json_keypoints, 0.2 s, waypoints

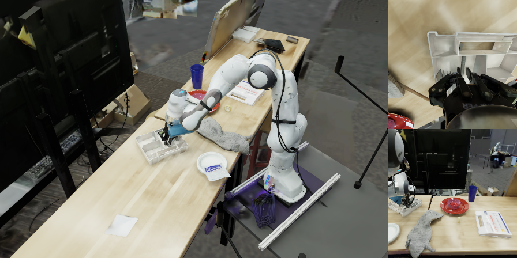R 497 337 21, 17 15 -98, 18 97 17, 24. Camera -609 1066 1231, 59 -49 -65, -64 -77 0
{"arm": {"points": [477.3, 319.2, 137.7, 493.3, 315.5, 16.9, 501.0, 357.8, 24.5]}}

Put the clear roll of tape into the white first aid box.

{"arm": {"points": [470.5, 313.2, 171.7, 486.5, 309.8, 50.9, 494.1, 351.5, 58.4]}}
